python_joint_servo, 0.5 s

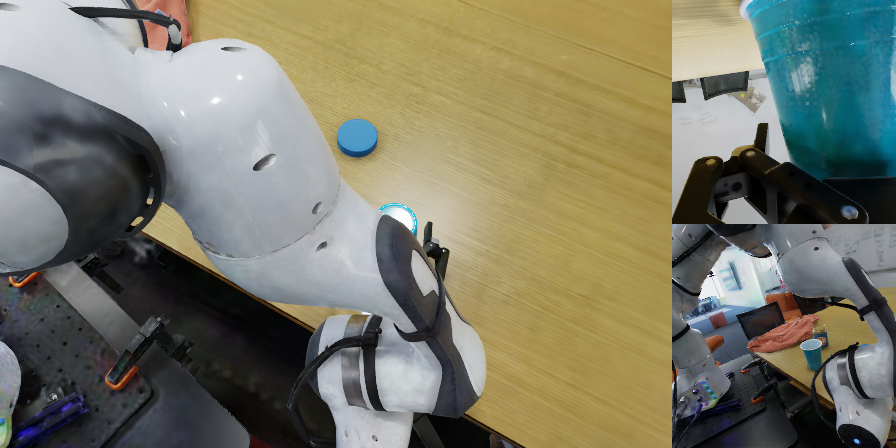R joints -29 56 -21 -111 110 90 -155, 545 -260 82, 85 49 -20, -47 87 13, 88. Camera 212 -421 772, 34 29 -89, 64 -77 -1
arm.servo_j([-0.499, 0.978, -0.360, -1.946, 1.918, 1.570, -2.712])
arm.gripper.move(0.088)

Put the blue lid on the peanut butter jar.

arm.servo_j([-0.496, 0.931, -0.386, -1.987, 1.887, 1.575, -2.702])
